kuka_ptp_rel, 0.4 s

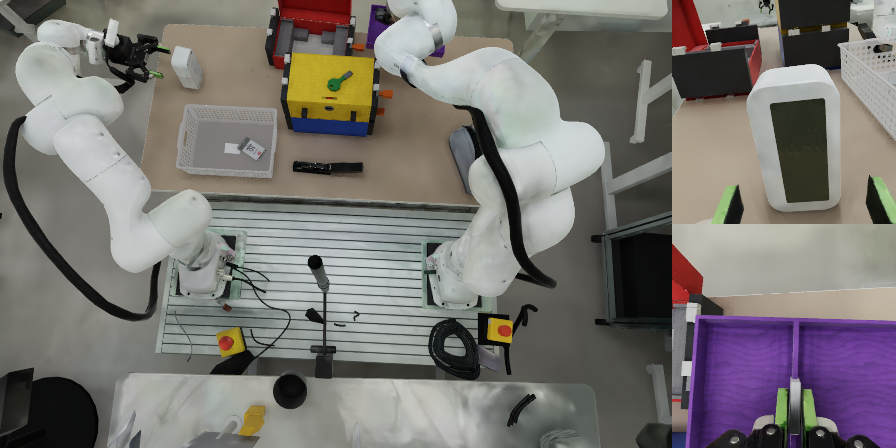R joints 73 3 -49 -114 -14 138 41, 614 -166 227, 45 -3 -89, -8 -100 0, 8. L joints 41 51 -7 -73 -49 66 139, 562 540 78, -12 -97 -20, -99 13 0, 82. Camera -173 -29 1164, 22 1 -98, 4 -100 0

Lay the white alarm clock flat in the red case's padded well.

R: GRIP(0.3)
L: PTP_REL {A1 -0.66, A2 -2.23, A3 -0.50, A4 -4.44, A5 -0.11, A6 2.33, A7 1.11}
